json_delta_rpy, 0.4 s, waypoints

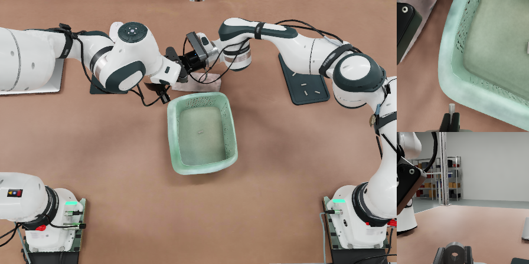R 464 159 147, -43 90 0, 90 43 -1, 22. L 368 140 154, 2 -10 -99, -91 -42 2, 5. Camera -94 18 1035, 35 0 -94, -1 -100 -1

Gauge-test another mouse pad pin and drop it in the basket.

{"right": {"position": {"x": -1.8, "y": 0.4, "z": -2.5}, "rotation": {"roll": -0.2, "pitch": -0.1, "yaw": 0.2}, "grip": 0.00}, "left": {"position": {"x": -71.8, "y": -102.2, "z": -20.2}, "rotation": {"roll": 3.5, "pitch": 0.8, "yaw": 3.5}, "grip": 0.00}}
